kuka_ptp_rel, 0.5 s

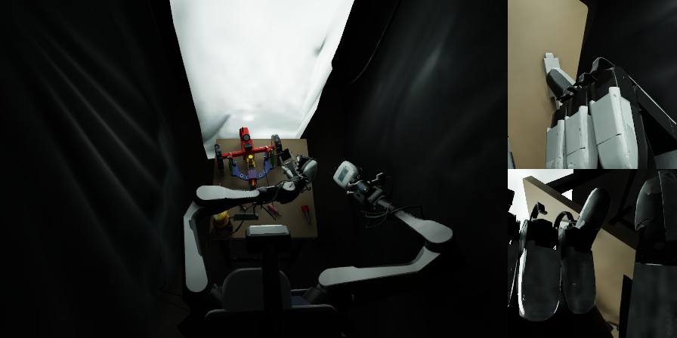R joints -48 -31 54 -15 19 -80, 437 -363 101, 0 0 -100, -84 -55 0, 27, tips 49 96 61, 51 44 66, 27 74 -2, 39 71 -18, 48 69 -36. L joints 17 -113 83 79 32 52, 528 -131 81, 49 27 -83, 45 -89 -3, 38, tips 32 -111 65, 36 -39 73, 25 -74 9, 40 -72 -4, 57 -69 -15. Camera -100 38 1163, 49 -1 -87, 1 -100 1

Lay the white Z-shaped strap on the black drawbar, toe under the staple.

R: PTP_REL {A1 0.07, A2 -0.20, A3 -0.04, A4 0.64, A5 -0.13, A6 -0.69}
R: GRIP(31.9)
L: PTP_REL {A1 0.86, A2 -5.74, A3 7.00, A4 1.91, A5 1.50, A6 0.46}
L: GRIP(35.8)
